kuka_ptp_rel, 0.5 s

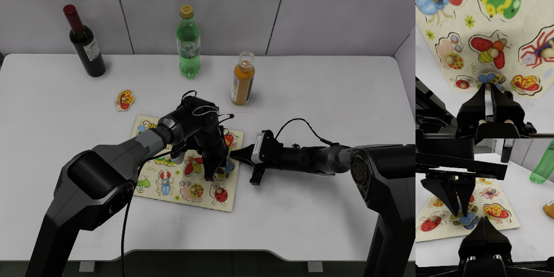R joints 8 130 -53 -78 -54 20, 362 -78 17, 24 85 -46, 96 -27 0, 0. L joints -41 134 -104 -17 63 -111, 324 -37 29, -16 -24 -96, 98 -18 -11, 11. Camera 9 -3 847, 44 0 -90, 1 -100 1

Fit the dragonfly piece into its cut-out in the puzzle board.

R: PTP_REL {A1 0.01, A2 0.06, A3 -0.17, A4 -0.30, A5 0.13, A6 0.29}
L: PTP_REL {A1 -0.10, A2 0.21, A3 -0.01, A4 -0.01, A5 -0.20, A6 -0.06}
L: GRIP(0.0)
